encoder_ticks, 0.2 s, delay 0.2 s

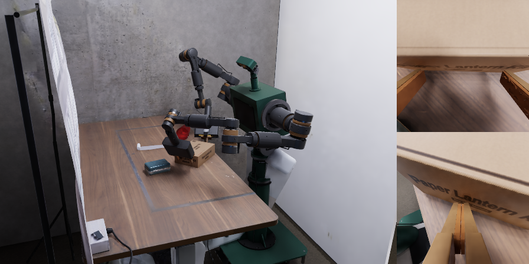R joints 41 88 107 127 -38 -36 -23, 279 -73 36, 30 62 -72, 89 -45 -1, 0. L joints -22 87 16 -55 -143 84 92, 456 82 43, -41 -39 -83, -68 73 -1, 72. Camera 963 1675 803, -32 -88 -34, -94 34 0
2520,3049,3267,3497,1617,1639,1787,0,1792,3039,2231,1428,424,3001,3093,72

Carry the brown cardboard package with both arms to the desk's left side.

2545,3036,3273,3510,1616,1639,1787,0,1781,3043,2222,1441,412,3021,3090,72
